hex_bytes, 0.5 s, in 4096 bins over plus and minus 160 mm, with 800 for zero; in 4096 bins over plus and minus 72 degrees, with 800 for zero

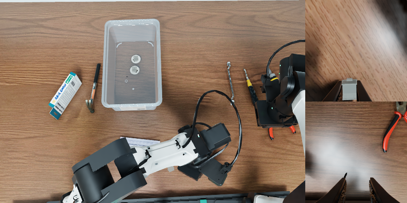R 296 784 219, -1 100 -2, 100 1 3, 25. L 113 910 108, 19 97 -17, -53 -4 -85, 15. Camera 926, -3 94 34, 100 3 0

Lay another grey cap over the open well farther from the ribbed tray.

800800800800800800BF87E86FA5C08A97C94E3E30
